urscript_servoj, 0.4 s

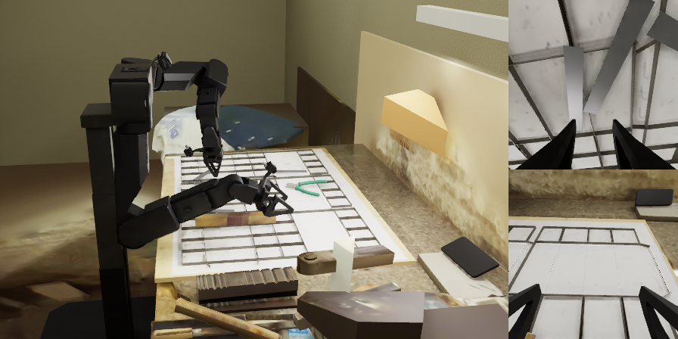R joints 2 5 -3 -113 -4 0 43, 442 -240 108, 93 -3 -37, -2 -100 2, 100. L joints 80 -41 -116 132 -36 -73 0, 261 192 60, 11 0 -99, 18 98 2, 37. Camera 129 -1758 781, 13 93 -34, 99 -14 0
servoj([0.0305, 0.0898, -0.0466, -1.9734, -0.0766, -0.0051, 0.7504]) # right
rq_move(1) # right
servoj([1.3907, -0.7086, -2.0287, 2.3067, -0.6207, -1.2777, 0.0025]) # left
rq_move(160) # left

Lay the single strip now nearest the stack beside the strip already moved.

servoj([1.3281, -0.6818, -1.9872, 2.3541, -0.5813, -1.3312, -0.0693]) # left
rq_move(158) # left
